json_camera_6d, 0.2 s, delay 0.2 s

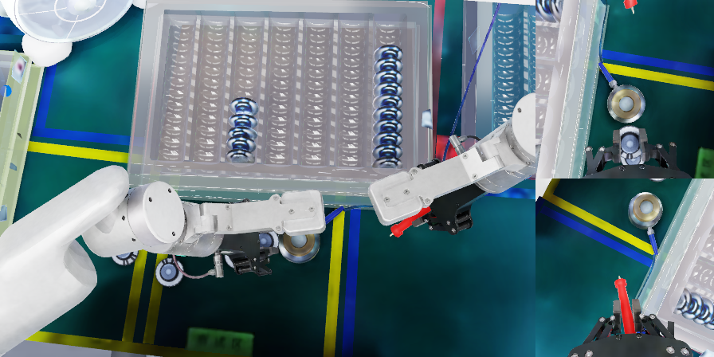R 188 41 780, -32 38 87, -41 -88 24, 14. L -2 79 817, 50 15 85, 13 96 -24, 22. Camera 890, -6 -23 -97
{"right": {"position": [0.188, 0.041, 0.780], "rotation": [-0.856, 0.277, -0.436, -0.408, -0.881, 0.241], "gripper": 0.014}, "left": {"position": [-0.002, 0.079, 0.817], "rotation": [0.855, -0.231, -0.464, 0.127, 0.962, -0.243], "gripper": 0.022}}

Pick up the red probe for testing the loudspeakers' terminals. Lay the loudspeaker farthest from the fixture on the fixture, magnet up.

{"right": {"position": [0.185, 0.042, 0.779], "rotation": [-0.851, 0.282, -0.443, -0.416, -0.878, 0.239], "gripper": 0.000}, "left": {"position": [-0.002, 0.079, 0.817], "rotation": [0.855, -0.230, -0.464, 0.127, 0.962, -0.244], "gripper": 0.000}}
